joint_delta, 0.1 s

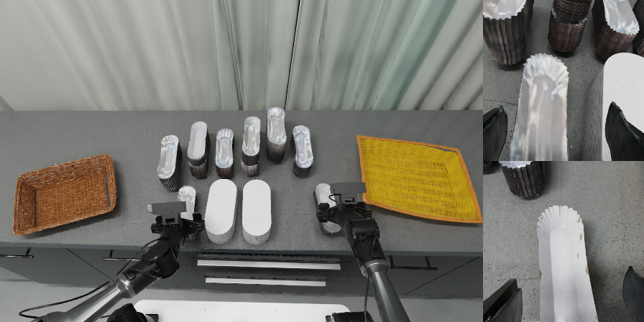R joints 2 64 -46 -1 35 6, 305 -284 128, 65 -1 -76, 1 -100 2, 72. L joints -47 65 -44 54 44 -84, 280 163 145, 82 -3 -57, 3 -100 9, 73. Camera -106 -21 986, 56 2 -83, 0 -100 -2

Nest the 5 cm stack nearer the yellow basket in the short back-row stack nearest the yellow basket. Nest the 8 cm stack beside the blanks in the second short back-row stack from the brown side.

R502532501515488497501 L498527499510527501499
